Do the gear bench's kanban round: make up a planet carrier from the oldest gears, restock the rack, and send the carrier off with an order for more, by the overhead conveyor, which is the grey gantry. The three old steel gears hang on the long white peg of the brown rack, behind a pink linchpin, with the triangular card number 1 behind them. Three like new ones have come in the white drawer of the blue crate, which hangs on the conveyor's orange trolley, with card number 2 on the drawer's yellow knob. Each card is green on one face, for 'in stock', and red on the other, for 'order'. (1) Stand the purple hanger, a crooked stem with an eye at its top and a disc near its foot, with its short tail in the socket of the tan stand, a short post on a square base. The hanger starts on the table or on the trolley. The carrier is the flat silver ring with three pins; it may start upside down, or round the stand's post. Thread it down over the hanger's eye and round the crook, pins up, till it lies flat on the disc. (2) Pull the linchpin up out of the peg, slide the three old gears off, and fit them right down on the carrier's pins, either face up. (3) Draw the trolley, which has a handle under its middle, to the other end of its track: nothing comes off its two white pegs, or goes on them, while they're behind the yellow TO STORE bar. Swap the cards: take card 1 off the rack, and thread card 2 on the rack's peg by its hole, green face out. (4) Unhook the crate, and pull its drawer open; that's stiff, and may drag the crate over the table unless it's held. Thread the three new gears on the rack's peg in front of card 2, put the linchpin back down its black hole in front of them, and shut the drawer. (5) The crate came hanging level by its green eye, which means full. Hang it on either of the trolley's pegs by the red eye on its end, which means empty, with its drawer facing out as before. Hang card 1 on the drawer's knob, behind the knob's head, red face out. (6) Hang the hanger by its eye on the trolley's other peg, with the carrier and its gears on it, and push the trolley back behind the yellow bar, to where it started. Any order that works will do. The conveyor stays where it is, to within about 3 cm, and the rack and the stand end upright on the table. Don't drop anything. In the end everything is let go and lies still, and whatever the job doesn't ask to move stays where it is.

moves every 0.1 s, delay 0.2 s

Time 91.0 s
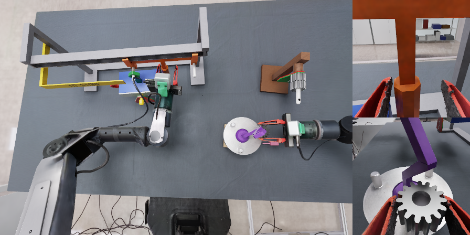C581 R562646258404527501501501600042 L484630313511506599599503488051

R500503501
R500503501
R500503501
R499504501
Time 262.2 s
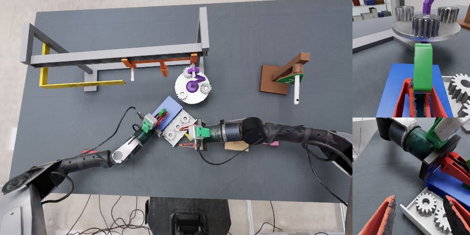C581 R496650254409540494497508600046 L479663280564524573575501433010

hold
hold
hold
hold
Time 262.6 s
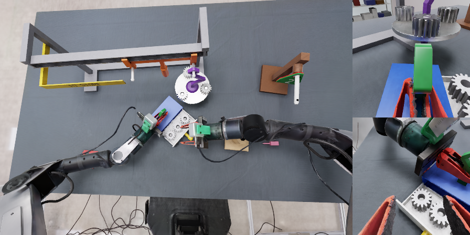C581 R496650255409541494497507600046 L479663280564524573575501433010

R499503499500499497500
R494510498500496492500
R487516498501493486500
R482521502502494481500
R480521509504496477500
R481518517507499477500
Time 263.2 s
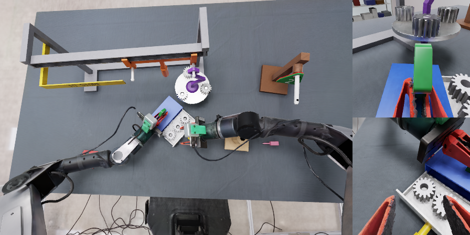C581 R495658255420559489494509599046 L479663280564524573575501433010

R481510523509502479500
R483504523509504484500
R486499516507503491500
R491498506503500497500
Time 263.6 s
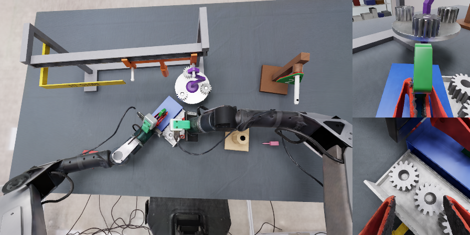C581 R491665264442581499500501600046 L479663280564524573575501433010

R496499500
hold
hold
hold
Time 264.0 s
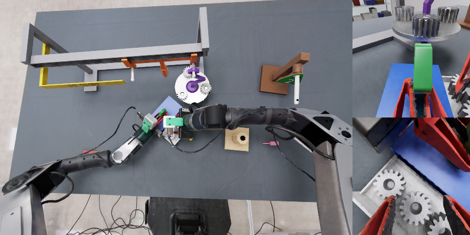C581 R489664265444583501501499600046 L479663280564524573575501433010

R502504499
R506510498500500499500
R508513498499500498500
R507511497
R505506498
R503503499
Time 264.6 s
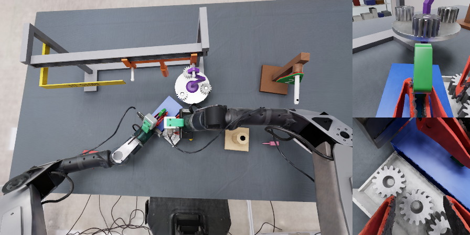C581 R490666265445584501499498600046 L479663280564524573575501433010

R503503499
R503502499
R503503499
R502502499
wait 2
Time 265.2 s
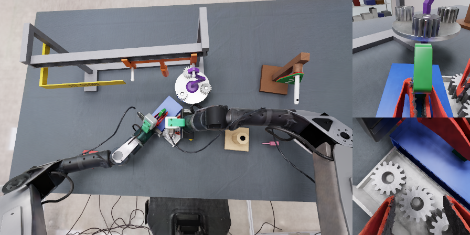C581 R491667265445584501500499600046 L479663280564524573575501433010

hold
R500505499
R501514499
R501517499499500500500
R500511499
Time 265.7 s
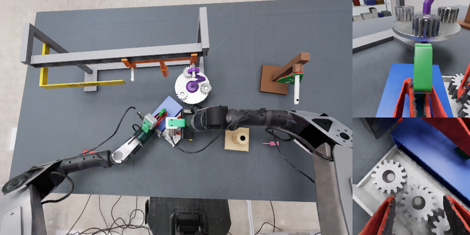C581 R491669265446584501500499600046 L479663280564524573575501433010

R499504499
R500503499
R500503499
R500503498
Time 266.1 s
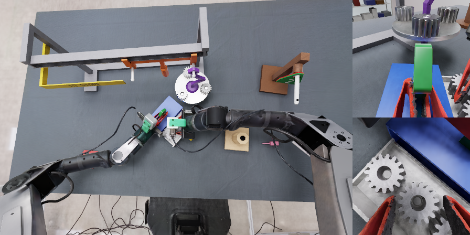C581 R491671265445584501500499600046 L479663280565524573575501433010

R500502498
R501502498
R501502498
R501502498
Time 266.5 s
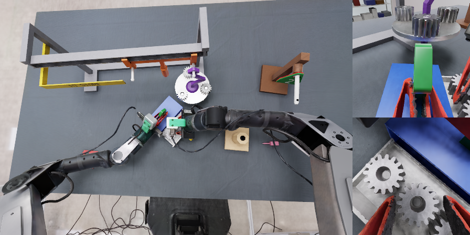C581 R491671265445584501500499600046 L479663280565524573575501433010

R500501498
R500501498
R500501498
R500501498
hold
R501501499499500500478
R501501499499500500478
R501500501500501500484
R501500501500501500483
R501500501500500500483
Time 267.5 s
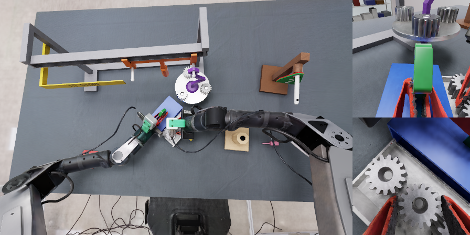C581 R491672265445584500500500600041 L479663280565524573575501433010

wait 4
R500498500
R500495500
R500493500
R500491501
R500474501
R500457502
R508451504
R516454510504498502490 L498500502
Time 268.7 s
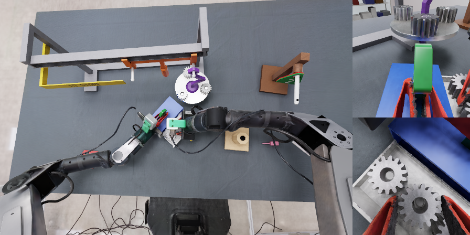C581 R492667262447585498501503600041 L479663280565524572574500433010

R522458515505500502490
R524459515505500502490
R513469513505500502490
R503480512505500502490
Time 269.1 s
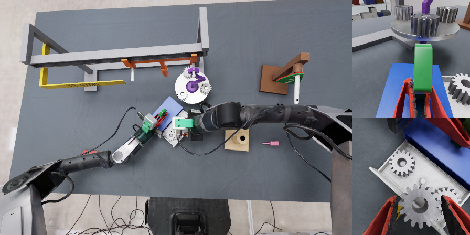C581 R501655262447585496500504600041 L479663280565524572575500433010

R496487508504499502490
R493488506503499503490
R493488506503499503490
R493488506503499503490
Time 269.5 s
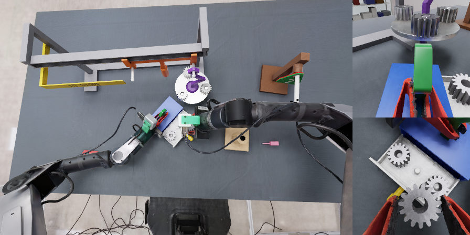C581 R503653264448585498501503600041 L479663280565524572575500433010

R495491504503499502490
R496494502
R498497501
R499498501
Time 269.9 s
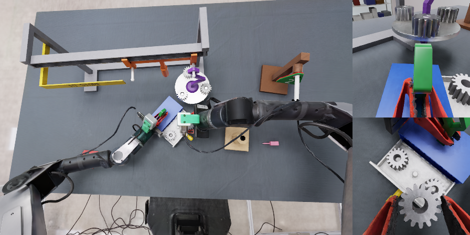C581 R502651265446584499500501600041 L479663280565524573575500433010

hold
R503501501502499499490
R514504504507496498490
R529508507513493495490
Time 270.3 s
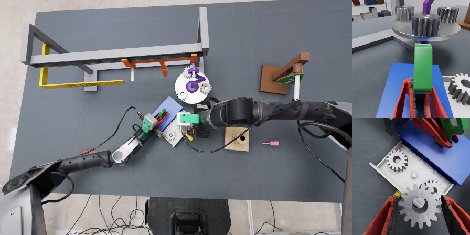C581 R502650265446584500500499600041 L479663280565524573575500433010

R547511509518491492490
R560513510523489490490
R570511509526488487490
R578507507528488484490
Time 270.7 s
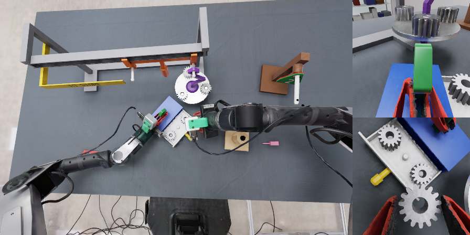C581 R514652269451586515481473594041 L479663280565524573575500433010

R581500504528488482490
R581493501528489479490
R579487498527490478490
R573481494525491477490
